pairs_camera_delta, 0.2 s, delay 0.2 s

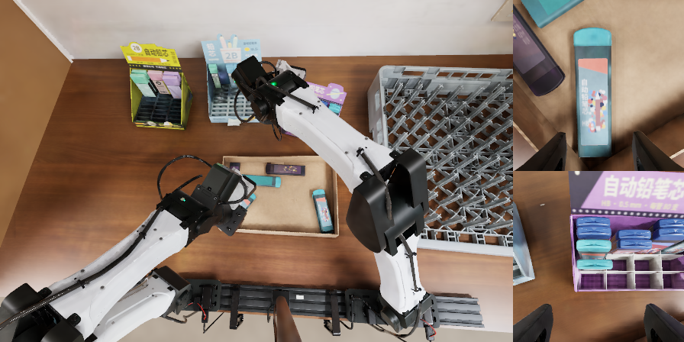R 80 -154 698, 31 -20 93, 92 30 -24, 60. L -60 101 707, 25 12 96, 79 54 -27, 40. Camera 750, -7 -37 -93

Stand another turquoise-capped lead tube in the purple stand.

R: position x=-8 y=+8 z=-33 rotation rx=+2.1 ry=-1.4 rz=+0.9 grip=+1 | L: position x=+5 y=-15 z=-9 rotation rx=+1.0 ry=+0.3 rz=-1.7 grip=+3
